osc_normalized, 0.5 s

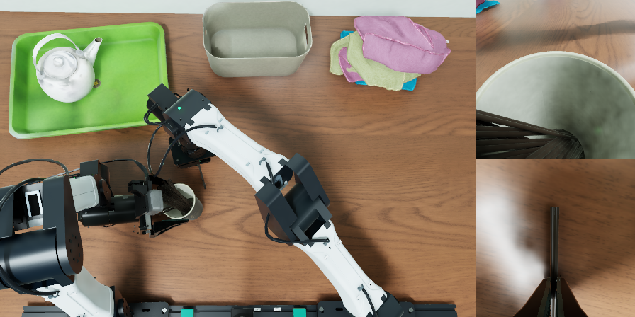R 348 102 13, 0 -1 -100, 27 -96 1, 3. L 230 131 66, 13 -96 -23, -99 -14 0, 66. Camera 44 39 904, 33 -3 -94, -1 -100 3

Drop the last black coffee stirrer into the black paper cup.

[-0.032, 0.007, 0.427, 0.153, -0.267, 0.093, 1.00, 0.000, 0.000, 0.000, 0.000, 0.000, 0.000, -0.44]
